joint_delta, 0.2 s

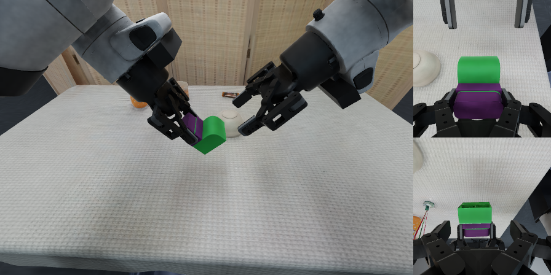R joints 25 -13 -16 -157 60 133 6, 370 -72 182, 0 69 -72, -100 -1 0, 85. L joints -23 -6 -1 -154 -63 147 77, 380 25 146, 3 -55 -84, -100 -1 -3, 59. Camera 105 -17 362, 74 3 -67, 2 -100 -2

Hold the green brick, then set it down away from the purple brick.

R503514495510512488487500 L500483503496499473481460
